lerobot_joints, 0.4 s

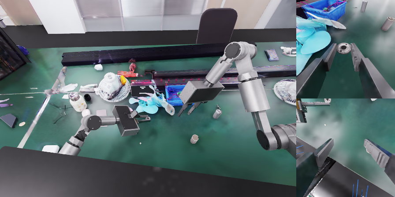R joints 158 -93 -109 -55 43 121 3, 501 -109 204, -17 30 -94, 47 -81 -34, 55. L joints -84 -100 111 -102 -31 56 47, 530 66 69, 44 -74 -51, -84 -54 6, 25. Torso joints 642. Base. Head 8 52. Camera 144 8 740, 61 8 -78, 13 -99 0
{"right_j1.pos": 158.0, "right_j2.pos": -93.3, "right_j3.pos": -109.5, "right_j4.pos": -55.1, "right_j5.pos": 42.8, "right_j6.pos": 121.4, "right_j7.pos": 2.7, "right_grip.pos": 60, "left_j1.pos": -84.5, "left_j2.pos": -99.8, "left_j3.pos": 111.1, "left_j4.pos": -101.8, "left_j5.pos": -31.4, "left_j6.pos": 56.2, "left_j7.pos": 46.5, "left_grip.pos": 28, "t1.pos": 642.4, "forward.pos": 0.0, "left.pos": 0.0, "turn_left.pos": 0.0, "pan.pos": 7.9, "tilt.pos": 51.9}

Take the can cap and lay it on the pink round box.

{"right_j1.pos": 158.0, "right_j2.pos": -93.3, "right_j3.pos": -109.5, "right_j4.pos": -55.1, "right_j5.pos": 42.9, "right_j6.pos": 121.4, "right_j7.pos": 2.7, "right_grip.pos": 61, "left_j1.pos": -83.0, "left_j2.pos": -96.2, "left_j3.pos": 95.1, "left_j4.pos": -98.9, "left_j5.pos": -49.2, "left_j6.pos": 49.1, "left_j7.pos": 63.3, "left_grip.pos": 16, "t1.pos": 642.4, "forward.pos": 0.0, "left.pos": 0.0, "turn_left.pos": 0.0, "pan.pos": 7.9, "tilt.pos": 51.8}
